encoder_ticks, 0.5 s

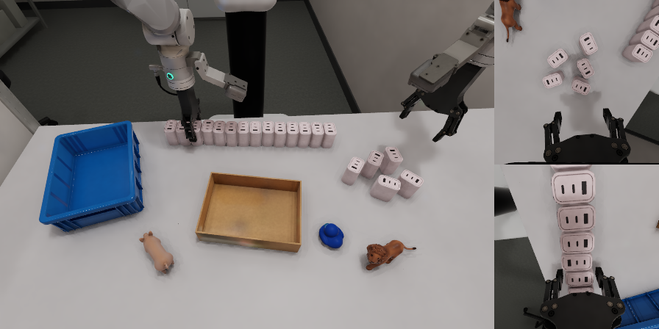R joints 77 35 -110 -93 33 56 37, 371 -133 42, 0 0 -100, 100 -7 0, 57. L joints -55 59 61 -79 -3 46 -74, 461 360 133, 9 -15 -99, -86 -51 0, 72. Camera 848 7 510, -61 -1 -79, 0 100 -2
2920,2441,791,992,2428,2683,2470,57,1420,2719,2740,1146,2017,2566,1210,72

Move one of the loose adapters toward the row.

3017,2620,811,848,2425,2564,2524,58,1316,2632,2885,1225,2045,2281,1168,58
